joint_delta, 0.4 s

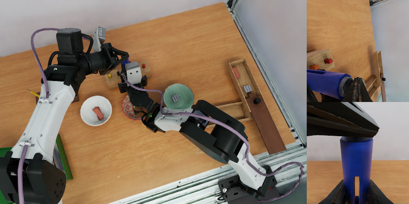R joints 40 135 73 63 37 2, 515 -12 119, 100 4 1, 4 -100 -4, 24. L joints -20 131 116 -25 45 -41, 514 -17 186, 25 -85 -46, -18 -51 84, 0. Camera 153 -3 759, 29 -9 -95, -29 -96 0

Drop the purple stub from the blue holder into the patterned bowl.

R501502498486500501489 L500495548463492495500
